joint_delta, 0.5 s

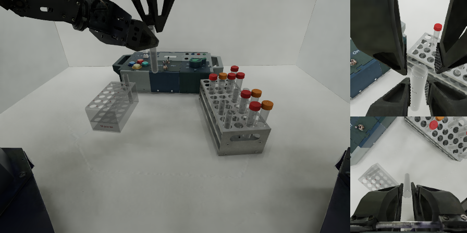R joints 51 20 -12 -2 83 102, 282 55 247, -1 0 -100, -77 -64 1, 24. L joints -32 -15 63 39 -27 -26, 277 65 217, 58 -69 -43, -77 -64 -2, 13. Camera -117 8 313, 80 2 -60, 1 -100 -2

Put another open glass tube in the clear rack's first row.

R425399653498445502501 L681538492727396388487
